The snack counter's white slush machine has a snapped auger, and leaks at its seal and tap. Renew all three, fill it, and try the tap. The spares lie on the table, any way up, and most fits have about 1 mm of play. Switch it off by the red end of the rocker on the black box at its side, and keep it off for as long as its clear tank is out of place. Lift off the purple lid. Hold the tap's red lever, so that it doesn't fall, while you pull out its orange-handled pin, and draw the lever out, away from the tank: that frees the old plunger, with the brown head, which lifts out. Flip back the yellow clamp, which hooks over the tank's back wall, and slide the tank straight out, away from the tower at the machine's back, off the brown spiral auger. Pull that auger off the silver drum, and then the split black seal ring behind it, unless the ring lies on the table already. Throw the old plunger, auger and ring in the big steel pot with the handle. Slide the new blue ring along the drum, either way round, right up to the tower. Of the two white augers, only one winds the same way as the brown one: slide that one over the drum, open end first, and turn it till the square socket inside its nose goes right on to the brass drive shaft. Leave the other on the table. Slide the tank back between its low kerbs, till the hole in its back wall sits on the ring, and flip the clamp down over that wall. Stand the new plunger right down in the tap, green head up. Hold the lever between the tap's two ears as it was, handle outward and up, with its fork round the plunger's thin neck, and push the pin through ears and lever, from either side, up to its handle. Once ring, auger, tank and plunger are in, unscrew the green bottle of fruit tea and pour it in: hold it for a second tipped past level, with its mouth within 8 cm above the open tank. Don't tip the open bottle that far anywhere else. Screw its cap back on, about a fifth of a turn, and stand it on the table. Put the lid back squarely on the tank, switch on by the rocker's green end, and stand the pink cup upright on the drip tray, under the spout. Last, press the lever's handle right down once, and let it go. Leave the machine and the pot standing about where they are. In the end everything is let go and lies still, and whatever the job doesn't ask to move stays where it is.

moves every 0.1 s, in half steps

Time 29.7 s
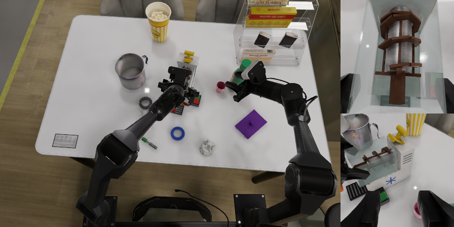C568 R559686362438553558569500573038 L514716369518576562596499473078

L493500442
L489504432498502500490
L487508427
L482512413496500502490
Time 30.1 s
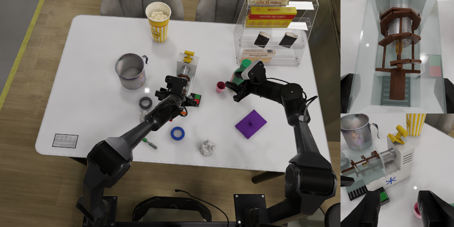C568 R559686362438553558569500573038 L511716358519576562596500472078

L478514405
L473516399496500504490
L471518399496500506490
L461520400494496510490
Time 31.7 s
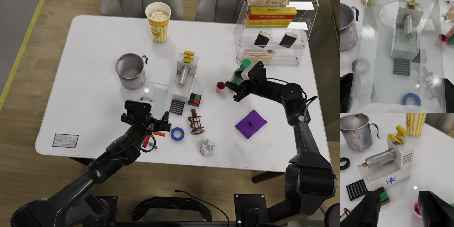C568 R559686362438553558569500573038 L486685329526561575596487477078

L367552564481466523490
L364556550479468519490
L362558543477468517490
L361560531473468513490
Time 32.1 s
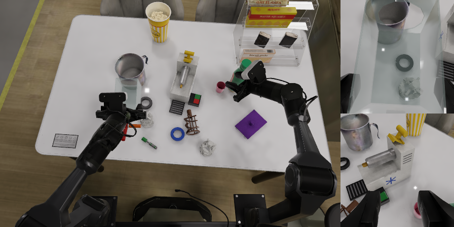C568 R559686362438553558569500573038 L464689335507568573600494496078

L359562521471468511490
L363566524474470505490
L367568530478470501490
L385578559484472501490
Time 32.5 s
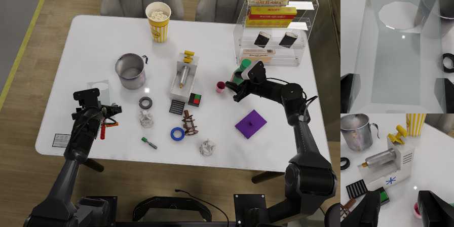C568 R559686362438553558569500573038 L437698337489579561598499519078

L402582585490476500490
L433588611496482500490
L456586626504486500490
L480590621506492498490
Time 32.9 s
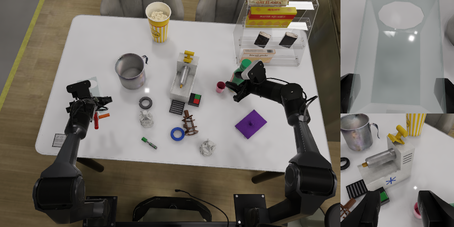C568 R559686362438553558569500573038 L425713351481582555595502530078

L491594611508494496490
L500586582506498494490
L503576560506498494490
L502552536506500496490
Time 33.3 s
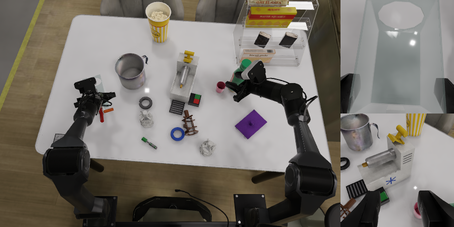C568 R559686362438553558569500573038 L425728361481582554595501532078

L497534522508500500490
L499514516508500500490
L500506510
L500504506
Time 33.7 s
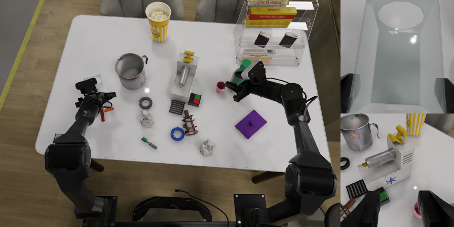C568 R559686362438553558569500573038 L424730363481580556595500532078

L502504504
L502506504
L502506504
L502504502
hold
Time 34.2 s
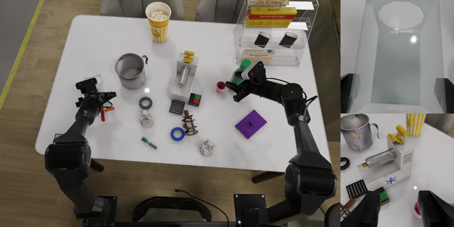C568 R559686362438553558569500573038 L424731364481580557595500531078

hold
hold
L500502500498498500514
L500502500498500500513
